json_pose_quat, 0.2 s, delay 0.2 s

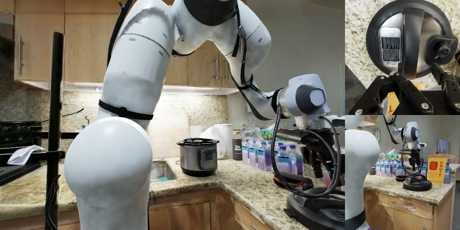R 607 -215 131, 12 -13 -98, 71 70 -1, 56. Camera -77 -273 334, 61 79 3, 79 -61 -2
{"arm": {"position": [0.607, -0.215, 0.131], "rotation": [0.079, 0.384, 0.919, -0.037], "gripper": 0.056}}

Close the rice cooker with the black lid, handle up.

{"arm": {"position": [0.608, -0.218, 0.098], "rotation": [0.078, 0.397, 0.914, -0.033]}}
